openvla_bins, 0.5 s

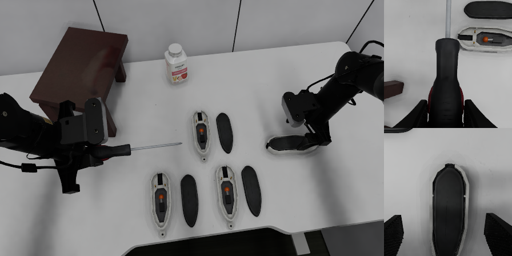R 260 12 702, -23 55 81, -13 -84 53, 73. L -188 49 548, 30 27 91, 18 92 -33, 32. Camera 693, 0 -52 -86

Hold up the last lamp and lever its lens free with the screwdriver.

128 130 132 127 129 129 187 128 128 128 128 128 128 46
